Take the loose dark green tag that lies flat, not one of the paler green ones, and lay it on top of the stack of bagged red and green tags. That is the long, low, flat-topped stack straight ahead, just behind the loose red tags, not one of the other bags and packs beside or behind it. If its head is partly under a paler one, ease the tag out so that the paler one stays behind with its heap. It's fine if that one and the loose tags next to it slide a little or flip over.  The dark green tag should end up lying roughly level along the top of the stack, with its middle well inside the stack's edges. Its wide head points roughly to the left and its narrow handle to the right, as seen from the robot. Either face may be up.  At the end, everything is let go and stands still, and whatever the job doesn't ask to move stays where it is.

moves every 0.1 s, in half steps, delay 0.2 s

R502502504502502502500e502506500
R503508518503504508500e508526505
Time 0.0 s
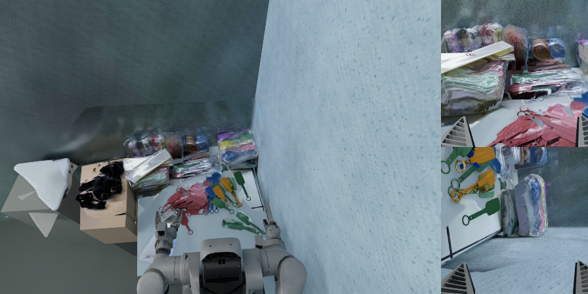C555 R555807358493538592498407538119e530742208 L425811359493540591600501508119e437752199

R503516540507510517500e517554509
R502524562508512523500e527580518
R495536578510512529500e534602530
R486546595510512533500e539616545
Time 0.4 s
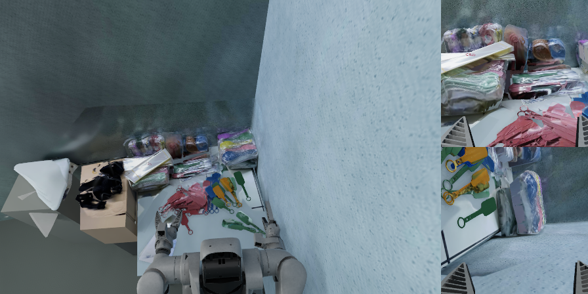C555 R555810362494535594507407535119e532749210 L425811359493540591600501508119e437752199

R475558609506510532500e542624561
R466564618502506532500e545626577
R458564623498504530500e544620591
R453562625496500526500e543610601
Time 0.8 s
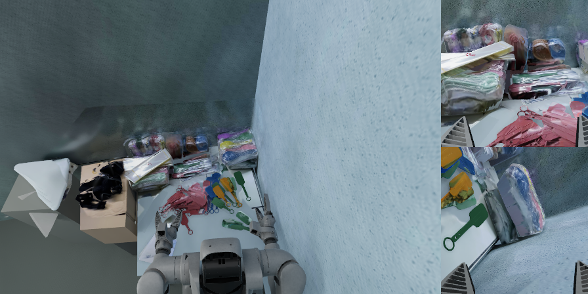C555 R552821380494530595531410531119e540769219 L425811359493540591600501508119e437752199

R456558619495498520500e541596605
R465550608493498514500e537578601
R472538592493498510500e532558590
R481528571494498506500e523542572
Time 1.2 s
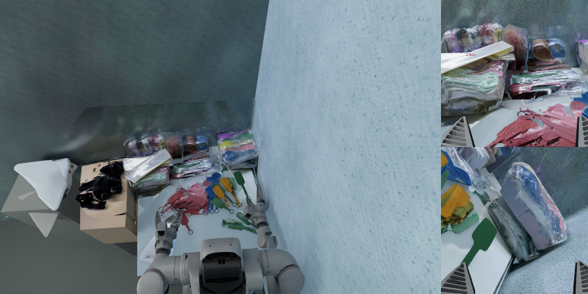C555 R543835402489533594547419534119e547789237 L425811359493540591600501508119e437752199

R491516543e515524545
R497504520e507510520
R500500506
hold
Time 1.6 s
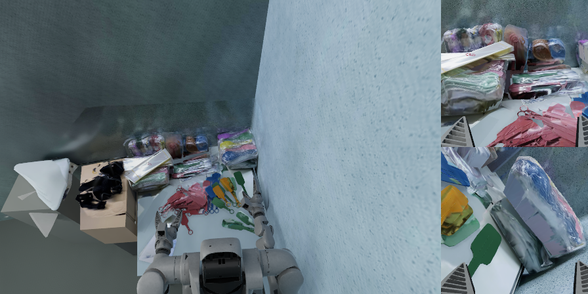C555 R539840414487536592549421538119e552797249 L425811359493540591600501508119e437752199

hold
hold
R496508506491506511480
R491514509485512521480
R489510513482514525471
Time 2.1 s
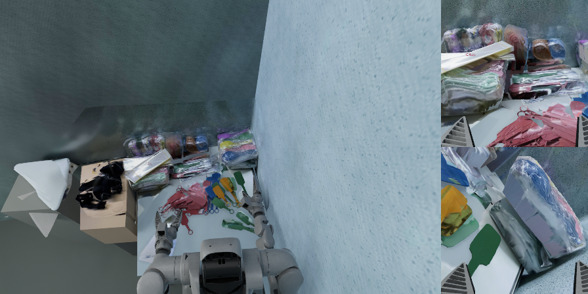C555 R539841414487537592550423538113e551797250 L425811359493540591600501508119e437752199

R489508513482514525483
R491508515484516525472
R491508515484516525483
R489510513482514525472
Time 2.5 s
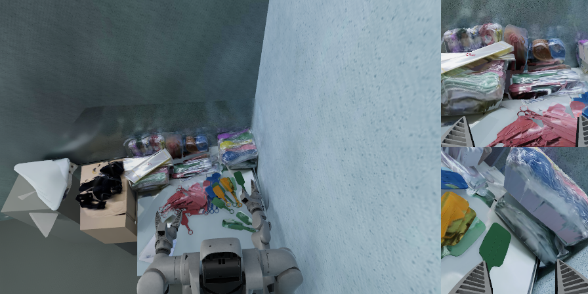C555 R538844416488547588565437542073e544798254 L425811359493540591600501508119e437752199

R489508513482514525483
R491508513484514525481
R491510513484514525492
R495514512482516523495e491508547
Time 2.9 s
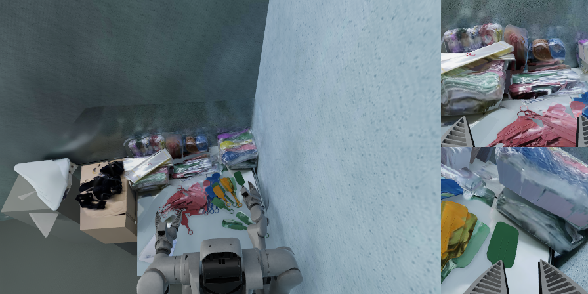C555 R536848418488556582579455542037e536799262 L425811359493540591600501508119e437752199

R495514512482516525500e497510550
R495512512482514523500
R497514512485514521500
R497506510491508513500
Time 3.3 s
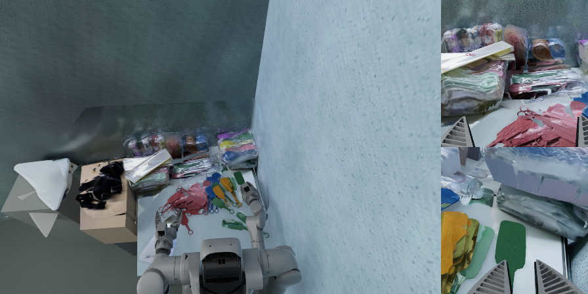C555 R534851419486563576589474538029e533800270 L425811359493540591600501508119e437752199

R498508506491508513500e508506529
R498514504489510515500e510506533
R506514506489510513500
R506506506493506508500
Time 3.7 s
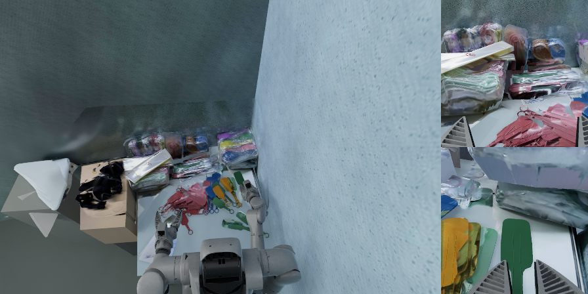C555 R533853420483568572593488534029e532801277 L425811359493540591600501508119e437752199

R500506504496504506500
R498510502496504506500
R500512502493504508500
R500510502495504508500
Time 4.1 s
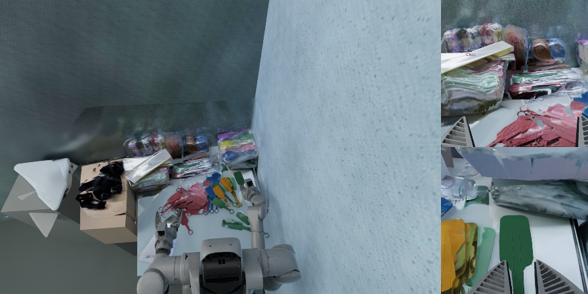C555 R533855421482570569595494530029e531801282 L425811359493540591600501508119e437752199

R500508504496504506500
R498508502496504506500
R500508502
R500510502e510504501
